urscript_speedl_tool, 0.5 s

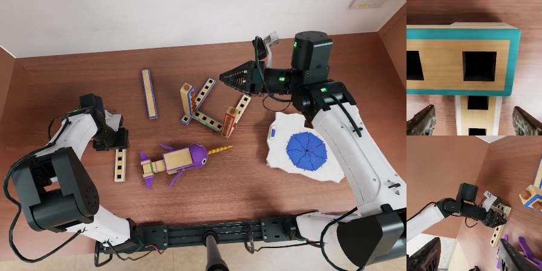R 59 460 303, -94 27 22, 33 88 35, 46. L -307 763 226, 1 100 2, 100 -1 7, 58. Camera 786, 0 95 32, 100 0 0

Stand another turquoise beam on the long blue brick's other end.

speedl(in_tool([0.000, 0.000, 0.000, 0.00, 0.00, 0.00]), a=5) # right
rq_move(132) # right
speedl(in_tool([0.000, 0.006, 0.000, -0.03, 0.01, 0.00]), a=5) # left
rq_move(100) # left
